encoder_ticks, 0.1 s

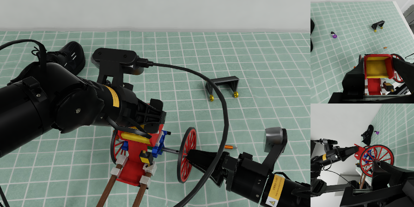R joints 37 82 -16 -24 -57 84, 229 -30 146, 52 84 -17, 16 -29 -94, 17. L joints -40 77 -61 3 39 -23, 292 75 203, 47 -36 -80, -36 -91 20, 72. Camera 12 52 577, 63 -1 -77, -1 -100 1
2467,2975,1866,1769,1395,3004,17,1595,2926,1349,2082,2497,1789,72

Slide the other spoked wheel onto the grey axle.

2478,2986,1858,1784,1395,2997,0,1595,2926,1349,2083,2497,1789,31
